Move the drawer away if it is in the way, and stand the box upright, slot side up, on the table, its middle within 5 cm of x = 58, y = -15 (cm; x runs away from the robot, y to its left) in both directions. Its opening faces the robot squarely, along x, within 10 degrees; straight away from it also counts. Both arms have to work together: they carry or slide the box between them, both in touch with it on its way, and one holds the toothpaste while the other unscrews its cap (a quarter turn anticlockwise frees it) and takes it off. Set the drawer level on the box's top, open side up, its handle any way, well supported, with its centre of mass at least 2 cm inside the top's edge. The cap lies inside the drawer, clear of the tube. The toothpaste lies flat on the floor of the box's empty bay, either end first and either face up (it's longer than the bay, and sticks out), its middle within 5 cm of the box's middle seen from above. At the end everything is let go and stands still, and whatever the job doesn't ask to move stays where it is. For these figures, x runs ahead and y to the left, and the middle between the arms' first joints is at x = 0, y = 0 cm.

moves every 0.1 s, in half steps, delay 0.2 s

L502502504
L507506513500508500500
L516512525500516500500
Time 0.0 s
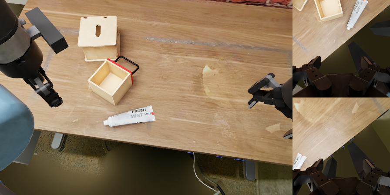C566 R567613286499600498565500424085 L443610305499600499565500424085

L525518540500526500500
L534526553500532500500
L541534566500540500500
L544544572500546500500
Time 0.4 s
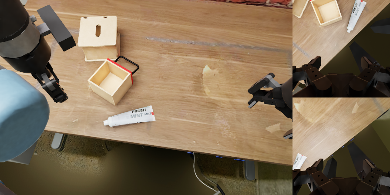C566 R567613286499600498565500424085 L446612310499600499556500417085

L548552578498552500500
L549560582498554500500
L551568585500556500500
L549576584500556500500
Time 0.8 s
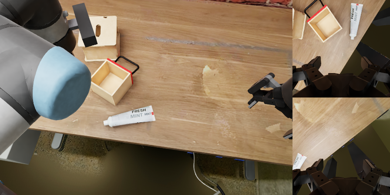C566 R567613286499600498565500424085 L454620323499600499530499405085

L548582580500558500500
L546586578498558500500
L544588572500556500500
L539588567500554500500
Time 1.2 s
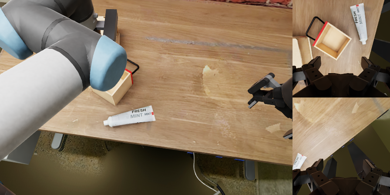C566 R567613286499600498565500424085 L463634338499600499494499400085

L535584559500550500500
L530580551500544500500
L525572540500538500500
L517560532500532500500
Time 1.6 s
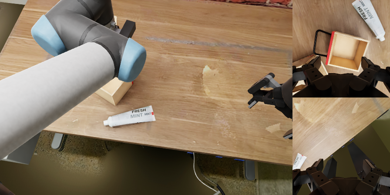C566 R567613286499600498565500424085 L471651351499600500459499409085

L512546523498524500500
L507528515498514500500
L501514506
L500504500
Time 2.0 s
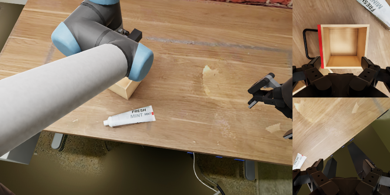C566 R567613286499600498565500424085 L474660356500600499444499417085

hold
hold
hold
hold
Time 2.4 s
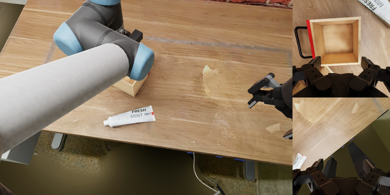C566 R567613286499600498565500424085 L474660356500600499444499417085

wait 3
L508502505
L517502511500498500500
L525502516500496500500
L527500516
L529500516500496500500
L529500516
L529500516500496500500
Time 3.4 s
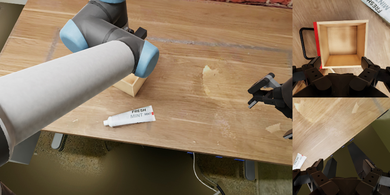C566 R567613286499600498565500424085 L478660359500600499446499416085

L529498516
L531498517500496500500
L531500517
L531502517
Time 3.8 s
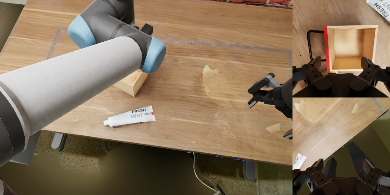C566 R567613286499600498565500424085 L482661362500600499447499415085

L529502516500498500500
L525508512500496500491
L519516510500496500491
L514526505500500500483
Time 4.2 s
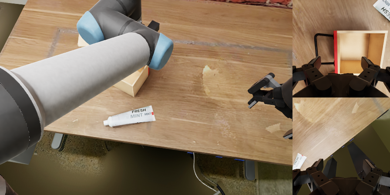C566 R567613286499600498565500424085 L487661365500600499449499414084

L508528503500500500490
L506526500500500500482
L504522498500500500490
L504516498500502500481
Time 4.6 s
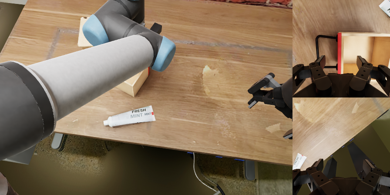C566 R567613286499600498565500424085 L489665366500600499450499413066

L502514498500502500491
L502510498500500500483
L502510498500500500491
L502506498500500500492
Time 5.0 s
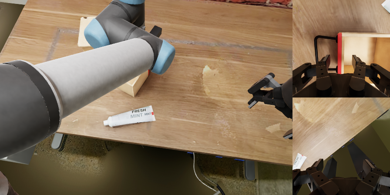C566 R567613286499600498565500424085 L489668366500600500450500414047

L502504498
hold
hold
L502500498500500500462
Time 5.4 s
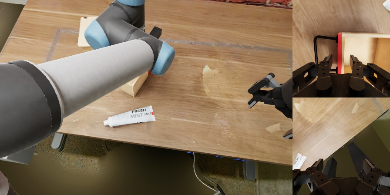C566 R567613286499600498565500424085 L489669366500600500450500413038

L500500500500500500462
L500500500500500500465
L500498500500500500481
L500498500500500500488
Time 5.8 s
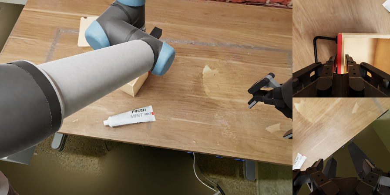C566 R567613286499600498565500424085 L489669366500600500450500413016

L500498500500500500488
L500496500500500500488
L500492500
L500484500
L502478502
L502470502500498500490
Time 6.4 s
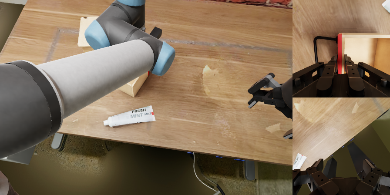C566 R567613286499600498565500424085 L489669365500600499450499413012

L502466502500494500490
L502462502502490500490
L502460504502486498490
L504460504502482498490
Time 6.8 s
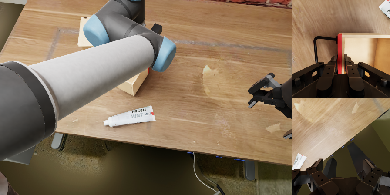C566 R567613286499600498565500424085 L489665365499600499452498412012

L504460504500480498490
L502462504502480500490
L500460504502480500490
L500460504502480500490
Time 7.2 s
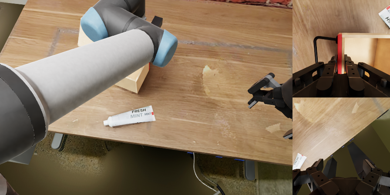C566 R567613286499600498565500424085 L489659365500600499462499408012

L502460504502480498490
L502460504502482498490
L500460502502480500490
L500460502500480500490
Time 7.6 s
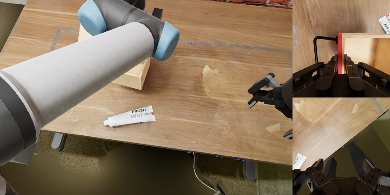C566 R567613286499600498565500424085 L489652365500600499474499403012

L500460504500480500490
L502460504502480498490
L500460504502480498490
L500460502502480498490
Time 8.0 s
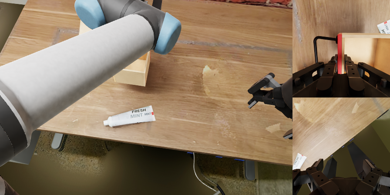C566 R567613286499600498565500424085 L489647365499600498485498401012

L500460504500480500490
L500460504502480500490
L500460504502480500490
L500472502502488498490
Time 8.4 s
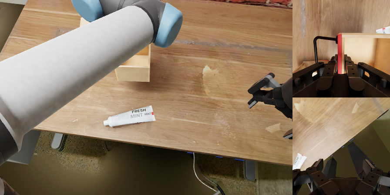C566 R567613286499600498565500424085 L489642365500600499497499400012

L500484502
L500492502
L500494504
L500494504
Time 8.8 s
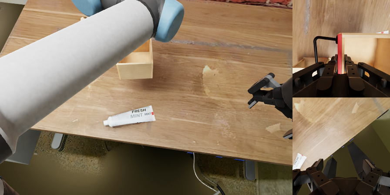C566 R567613286499600498565500424085 L489638365500600499504499400012

L500494504
L498496502
L498496502
hold
hold
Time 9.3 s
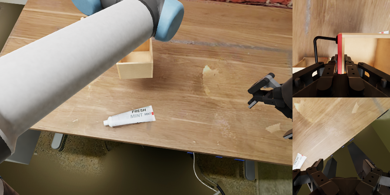C566 R567613286499600498565500424085 L489638366500600499504499400012

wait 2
L488500519
L456496571
L407496633
L359502675
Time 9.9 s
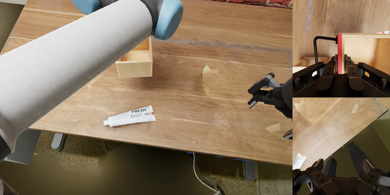C566 R567613286499600498565500424085 L488637368500600500504500400012

L331510679
L333516651
L377516598
L440512543
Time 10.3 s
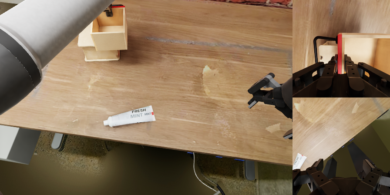C566 R567613286499600498565500424085 L463637397500600500504500400012

L485508509
L500506500
L500506500
L502506500
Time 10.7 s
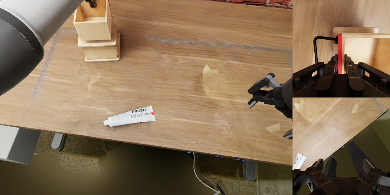C566 R567613286499600498565500424085 L452638406500600500504500400012

L500506498
L500506498
L500504498
hold
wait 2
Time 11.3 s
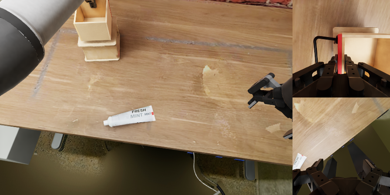C566 R567613286499600498565500424085 L452638406500600499504499400012

L502506500
L502510500
L502514500
L500516500
L502514500
L502510502
L502508502
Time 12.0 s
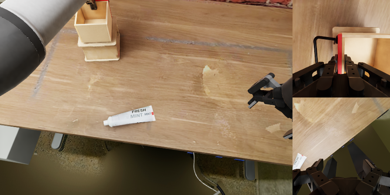C566 R567613286499600498565500424085 L452641406500600499504499400012

L500508500
L502506500
L502504500
L502502502
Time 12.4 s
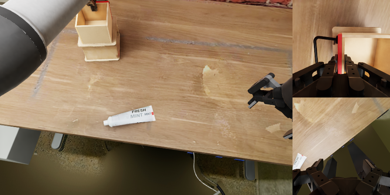C566 R567613286499600498565500424085 L452642406500600499504499400012

hold
L500500502500500500518
L500498500500500500518
L502498500500500500518
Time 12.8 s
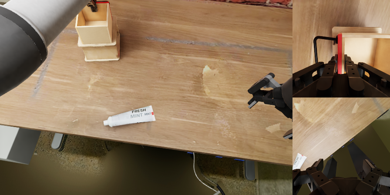C566 R567613286499600498565500424085 L452643406500600499504499400012

L500498500500500500508
hold
hold
L498488502
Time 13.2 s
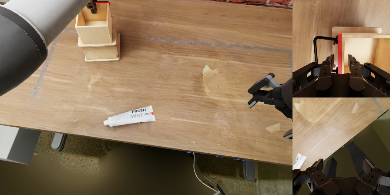C566 R567613286499600498565500424085 L452643406500600499504499400030

L494478501
L490470499500500500506
L488468499500500500506
L486468497502500496508
L484468497503500492500
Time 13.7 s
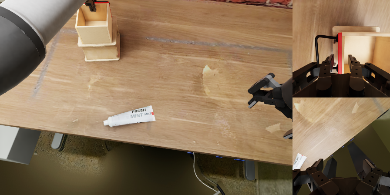C566 R567613286499600498565500424085 L451640406500600499504499400034

L481470492501500488506
L481472492501500486500
L479474490501500484506
L479476490501500482500
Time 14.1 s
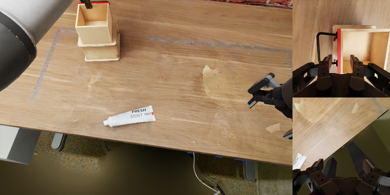C566 R567613286499600498565500424085 L449635405505600499504499400041

L477478488501500482506
L477478488502498480500
L477478486502498480506
L477478486502500480500
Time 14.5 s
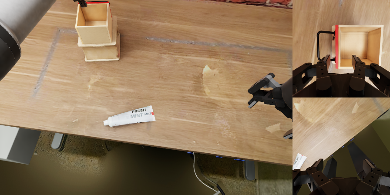C566 R567613286499600498565500424085 L445631403516599500504499400048

L477478486502500480506
L477478488502500480500
L477478488500500480506
L477480486502500480500
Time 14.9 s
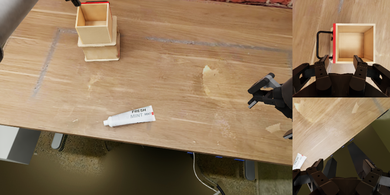C566 R567613286499600498565500424085 L442628401528596501504499400054

L477480486502500480506
L477478486502500480500
L477478488501500482506
L477478486502500480500
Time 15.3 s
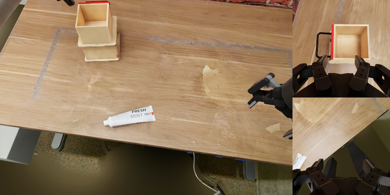C566 R567613286499600498565500424085 L438625399540592501504499400060

L477478486502500480506
L477476486500500480500
L485484491501498488500
L492492495
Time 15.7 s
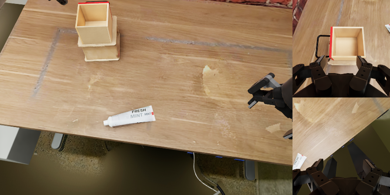C566 R567613286499600498565500424085 L435621397551586501504499400067

L496498498
L496498498
L498498498
hold
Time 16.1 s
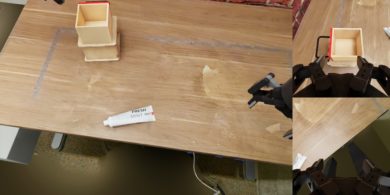C566 R567613286499600498565500424085 L434620396555584502504500400068

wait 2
L492526501
L479590506
L462670503
L452720492
L454714478
L468654477
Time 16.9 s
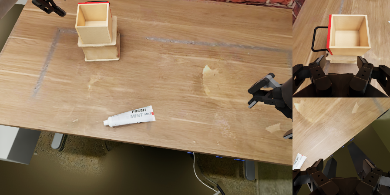C566 R567613286499600498565500424085 L429638397555584503504500400068

L485576485
L496524496
L500506500
L500506500
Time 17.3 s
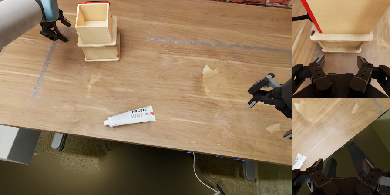C566 R567613286499600498565500424085 L424662393554584503504500400068

L500504500
L500504500
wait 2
R500498506
R498494526502504502500
R493490558504508504500
R488486591505514508500
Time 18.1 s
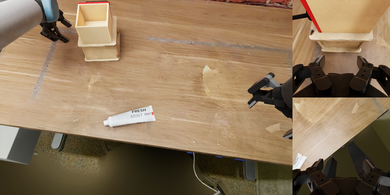C566 R567613287499600498565500424085 L424662393555584502504500400068

R480486623505518510500
R470490648505522512500
R454498671505524514500
R436510689505524516500
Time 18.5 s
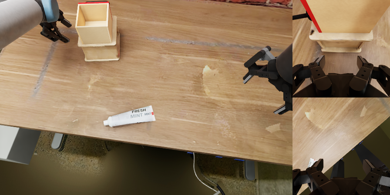C566 R565611303493600501558505418085 L424662393555584502504500400068

R417526702502526520500
R395544706500528522500
R373562704496530524500
R353580697494528522500
